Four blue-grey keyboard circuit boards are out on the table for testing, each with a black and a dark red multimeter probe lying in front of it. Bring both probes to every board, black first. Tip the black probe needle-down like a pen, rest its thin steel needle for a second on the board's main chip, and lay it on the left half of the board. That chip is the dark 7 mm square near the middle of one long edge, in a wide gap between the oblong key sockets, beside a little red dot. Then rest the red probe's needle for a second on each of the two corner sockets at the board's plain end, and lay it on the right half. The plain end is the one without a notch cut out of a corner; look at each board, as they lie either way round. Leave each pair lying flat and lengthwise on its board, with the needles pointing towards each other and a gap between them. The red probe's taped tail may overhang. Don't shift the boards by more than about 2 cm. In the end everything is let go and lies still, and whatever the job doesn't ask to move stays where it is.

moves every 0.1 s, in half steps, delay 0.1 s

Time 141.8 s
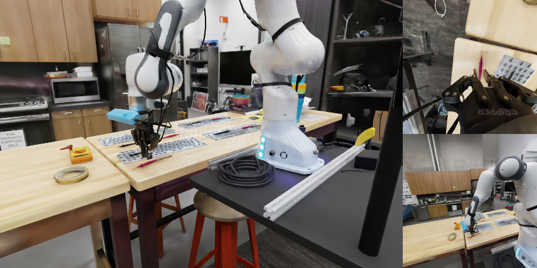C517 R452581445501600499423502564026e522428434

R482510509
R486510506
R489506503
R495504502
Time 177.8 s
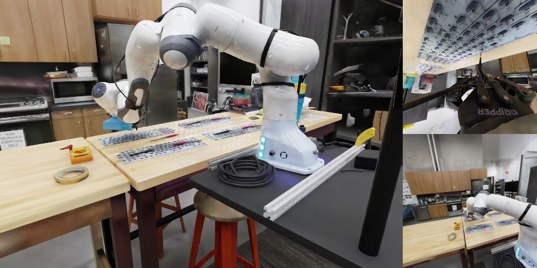C517 R410576553512558580401501515010e485480441

R498506499
R499504502
hold
hold
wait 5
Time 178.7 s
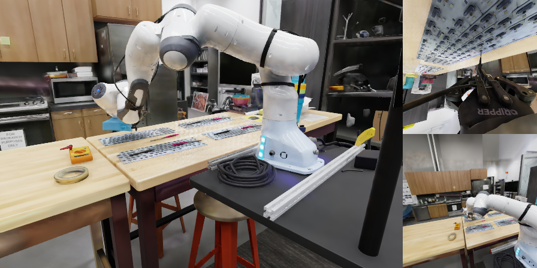C517 R409576553512559580401500515010e485480441

hold
R501504498
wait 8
R501498498
R501492498
R501472498
R501450498
R499442493490498502490
R497436487481498502490
R499452475462498503490
R505474464445496506490
R508492459434480502490
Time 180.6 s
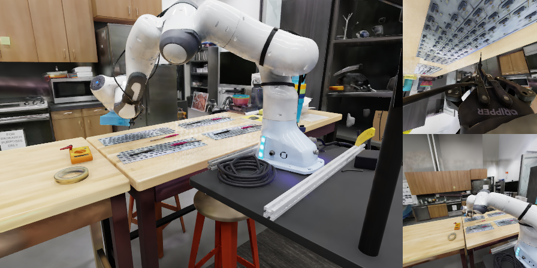C517 R407573551510565575401499515010e487475444

R508498454429462502490
R504498453431438498490
R505498451437420497490
R507498447442408491490
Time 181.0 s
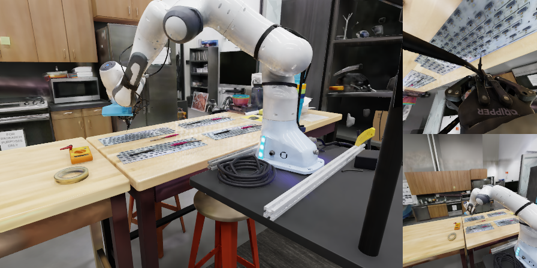C517 R405576547500586550400502497010e492464459

R509500446446402488490
R508504446449396481490
R510510445453392474490
R505510446464384470490
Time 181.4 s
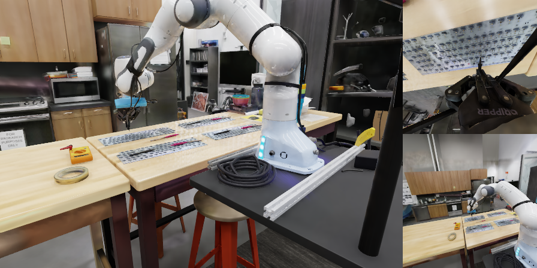C517 R405579542490597520412501452010e500458477

R495510448473378473490
R489512452486372479490
R488518453496368487490
R491518460502364492490
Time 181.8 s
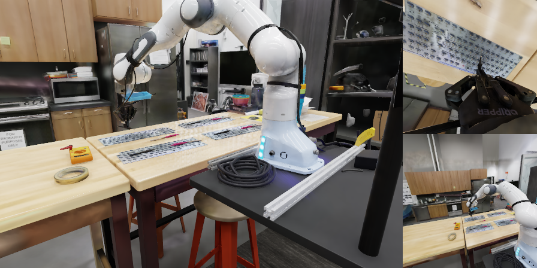C517 R405578534495600500454498411010e504460486

R497516462505364494490
R499512466507366495490
R501508467506368496490
R503508472506392496490
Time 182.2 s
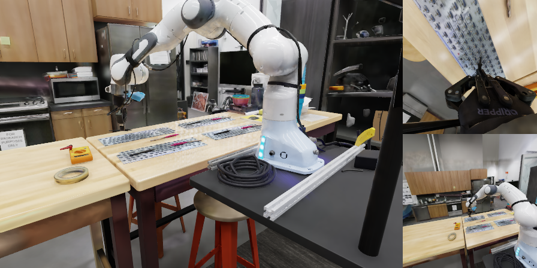C517 R403579528495600497518498402010e505462489

R506508479506414496490
R508512488507444495490
R511514492505466494490
R512524495505480494490
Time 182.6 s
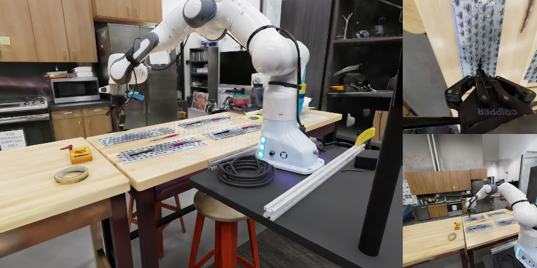C517 R402579525495600496553499415010e505463491

R511532497505486494490
R510540498505488494490
R507544499507490495490
R506538501507490495490
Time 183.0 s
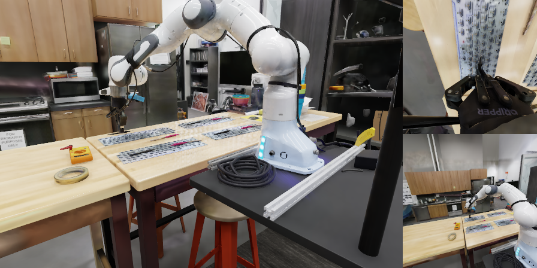C517 R403582525496600496557498418010e505464491

R504530500506492496490
R502520501508492497490
R502514501508492497490
R502510501508492497490
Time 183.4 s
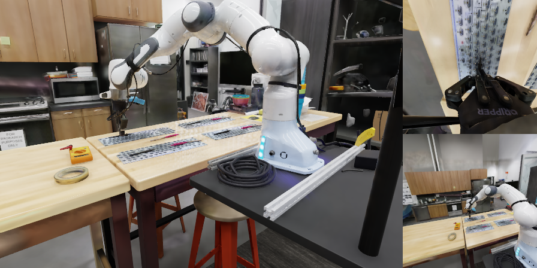C517 R403585525497600495557497418010e504466492

R502510501508492497490
R503512499508492497490
R501512498508492497490
R502508496505494498490
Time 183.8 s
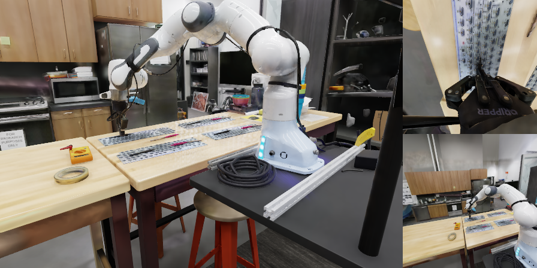C517 R403585525498600497558498419010e504466492

R501506498
hold
R504498505
R504498505
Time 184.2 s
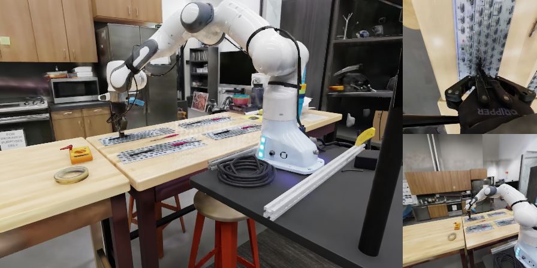C517 R403587524498600498560500420010e503467491

R504496502
R503496499
R501496498
R501496498
R501496498
R501496498
R501496498500500500516
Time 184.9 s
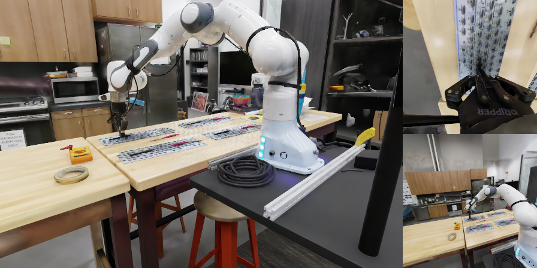C517 R403587525498600499560500420010e503467491

R501496498500500500516
R501498498500500500515
R502498496500500500508
R502500496
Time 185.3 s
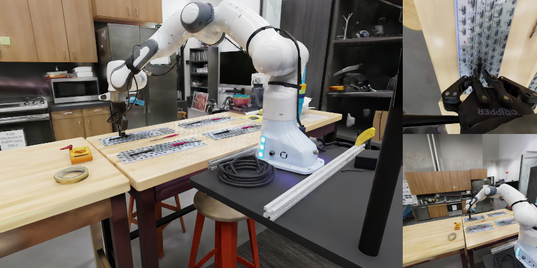C517 R403586525498600499560500420026e503467491

R504500497
R504500497
R504500497
R504500497
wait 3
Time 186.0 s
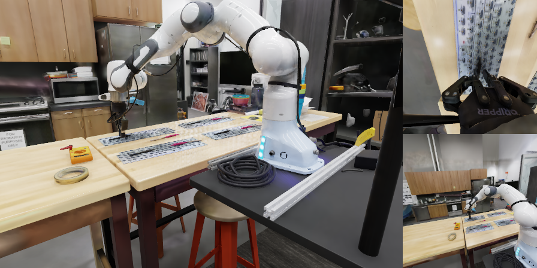C517 R403586525499600499560500420026e504466491

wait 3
R499496502
R499490502
R502468501
R502448501
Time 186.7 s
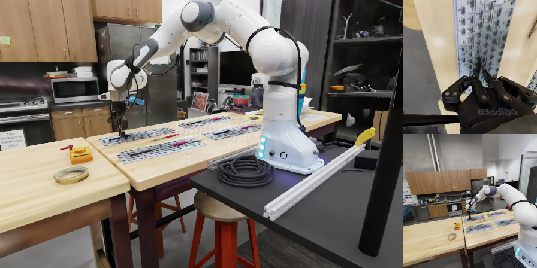C517 R403585525498600499560500420026e504465490

R529442501
R555442501
R608460504496500495500
R647476508496498495500
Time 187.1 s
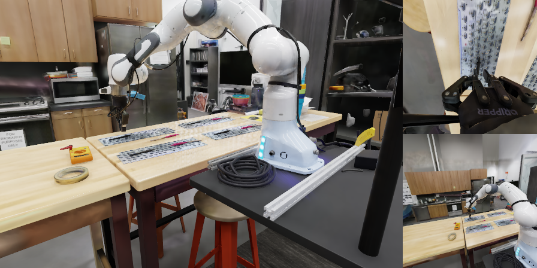C517 R406578526498600501560502420026e507460490

R675488509496496498500
R690492505496494498500
R697490502496494498500
R694486498498494499500
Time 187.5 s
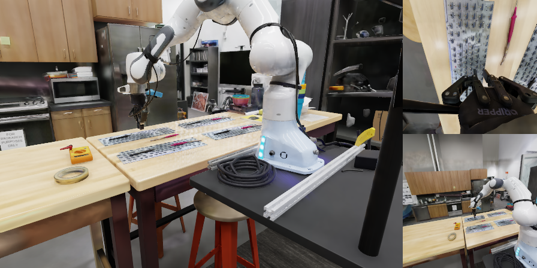C517 R429578531500600501561501421026e518447491

R677486496
R660486494499494502500
R612496492
R570506491
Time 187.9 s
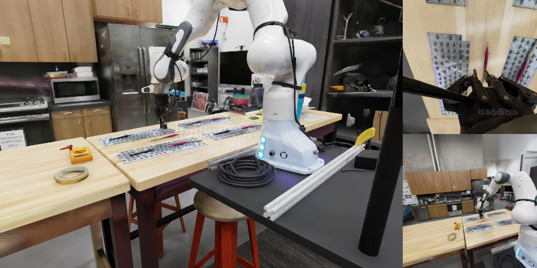C517 R455578533501600501563500422026e530437489

R527516491
R501524494
R491520500
R486518506
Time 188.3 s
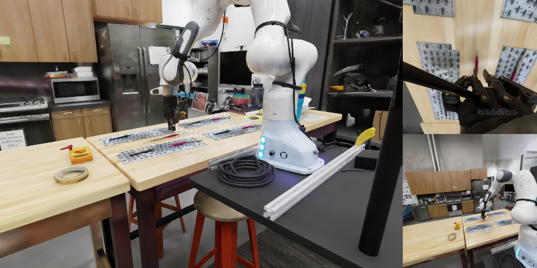C517 R463580531501600500564500423026e533434488

R484514510
R482510509
R481508511
R481508511
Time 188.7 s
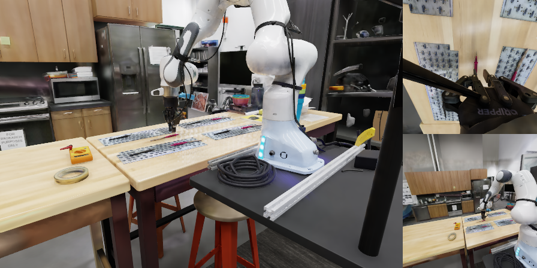C517 R464581530501600500563500423026e533434489

R482508509
R484506510
R487504509
R492502507
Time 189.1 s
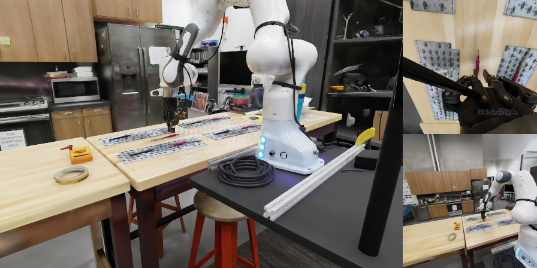C517 R462582531500600500564500423026e532435489

R498500504
hold
R503498499
R504498497
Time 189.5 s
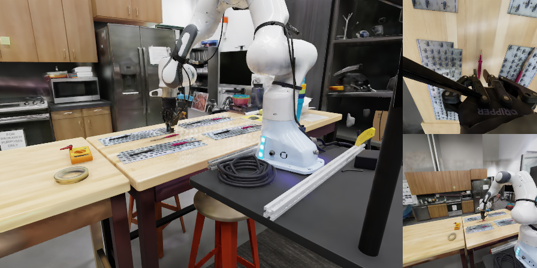C517 R461583532500600500564500423026e532436490

R504498497
R504498497
R504498497
R504498497
R504498497
R504498497
R503496499
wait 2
R503502499
R504508500
R505518498
R508526497500498500500
R506530496
R504532497
R501528498
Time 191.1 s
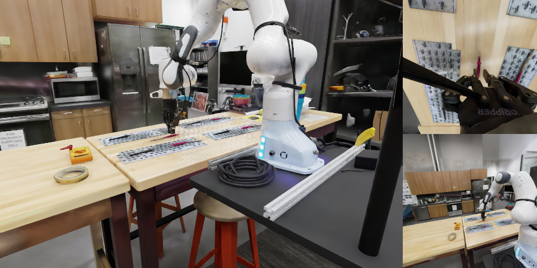C517 R463585531501600500565499424026e531437491

R497524501
R495518502
R492514503
R492512503
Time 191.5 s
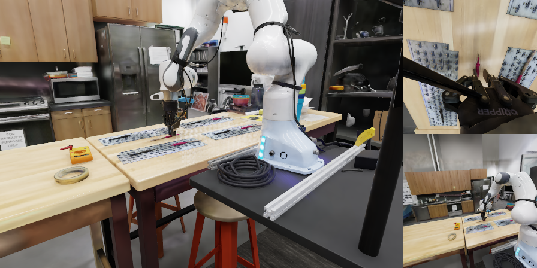C517 R463586531502600499565498424026e531438491

R491512504
R494512504
R497510501
R497506501
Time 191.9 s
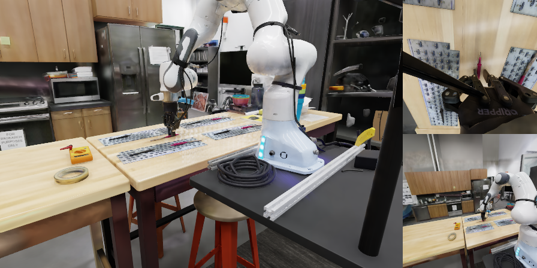C517 R463588531500600500565500424026e530438492

hold
hold
R497496501
R497496501
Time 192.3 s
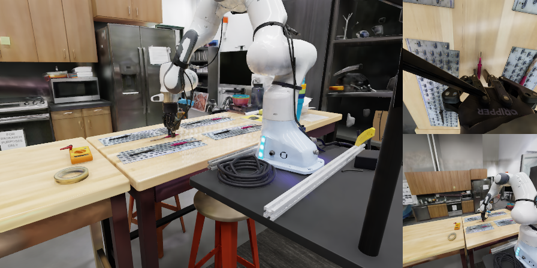C517 R462588531500600500565500424026e530439492

R499496502
hold
hold
hold
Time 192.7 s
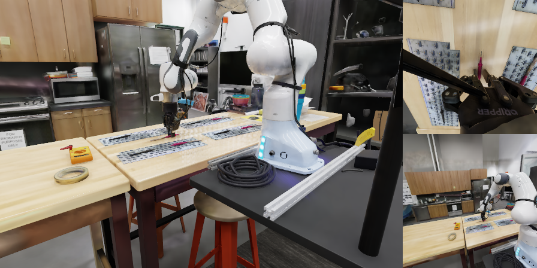C517 R462588531500600500565500424026e530439492

hold
R501498498500500500474
R501498498500500500474
R501498498500500500477
R501498498500500500486
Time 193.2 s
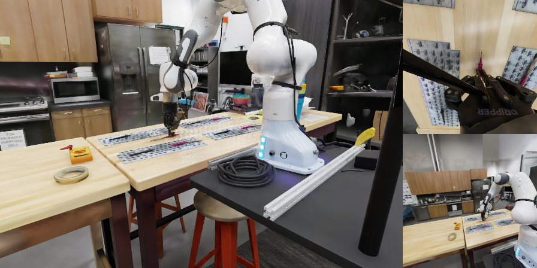C517 R462588531500600500565500424012e530439492

R501492498500500500490
R501488498498500499490
R501468498498500499490
R499452497
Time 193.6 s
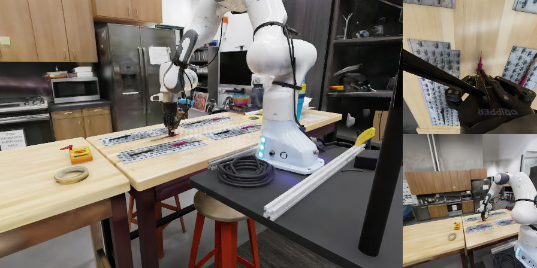C517 R462588532500600500565500424010e530439492

R478446495498516499490
R459448492498532499490
R414460488495566506490
R374472483489592512490
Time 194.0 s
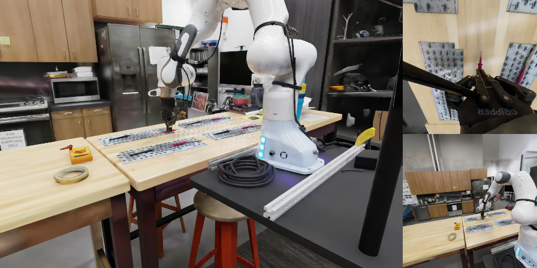C517 R458581532499600502558502418010e530437490

R344478481486608527490
R330484485487616538490
R335492492492612546490
R346496498496608547490
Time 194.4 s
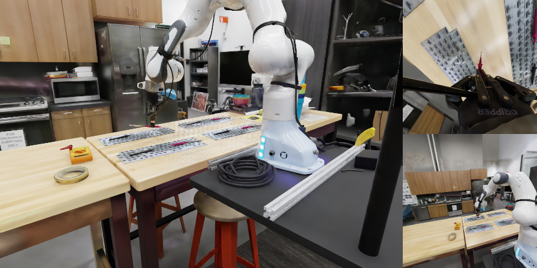C517 R437575529486599502509503400010e524438486

R363500500502598544490
R372498500506590541490
R377496500512574538490
R378494501516564535490
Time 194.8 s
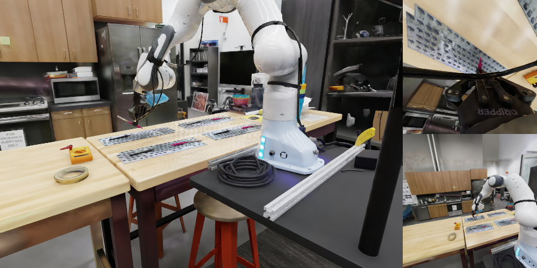C517 R416573528468594515461502408010e514442479

R374494505518546534490
R369494510522532536490
R356494514526518538490
R345496517529510540490
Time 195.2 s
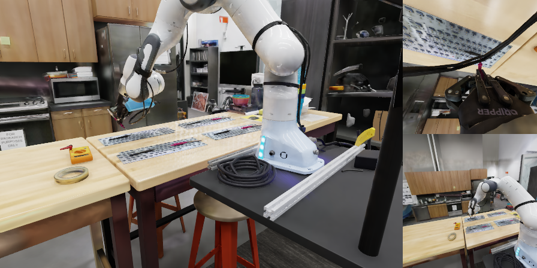C517 R398569525458585531441500420010e502449465

R347504518532506539490
R350510516531504536490
R386530516524502528490
R418544514519500521490
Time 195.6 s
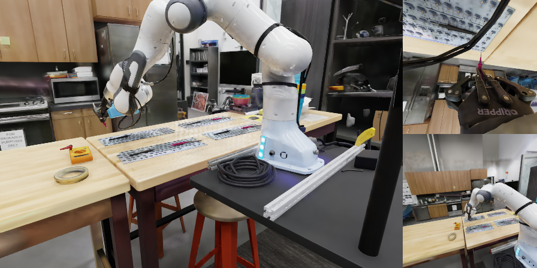C517 R378566525445571543438499422010e492462454

R453550521512500513490
R476550526510502507490
R486538527506502505490
R492526520504502505490
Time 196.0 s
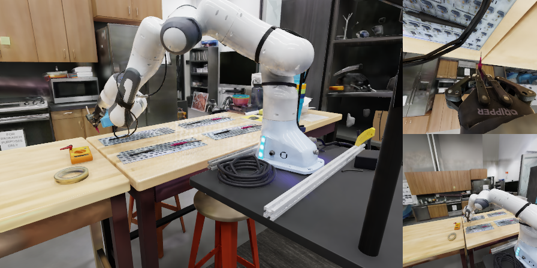C517 R371572525441566546438500421010e487474451

R494516517
R496512516
R499508515
R501510516
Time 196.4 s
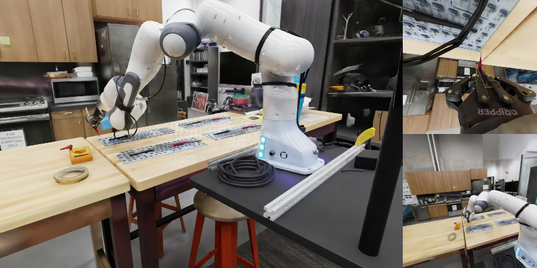C517 R370574525440565547438500421010e486477451

R501510516
R502510514
R500508509
R499504506
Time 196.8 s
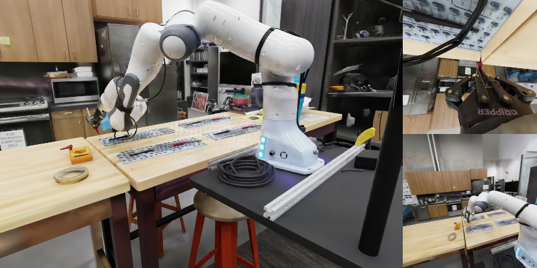C517 R370575527440565548437499422010e486478451

hold
hold
hold
hold
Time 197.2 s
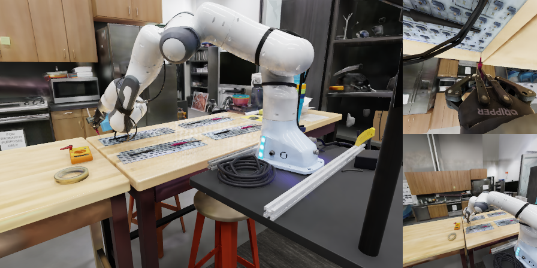C517 R370575527440564548437500422010e485480451

hold
R504500497
R502500496
R502500496
R502500496
R502500496
R503504495
R504504493
R505506494
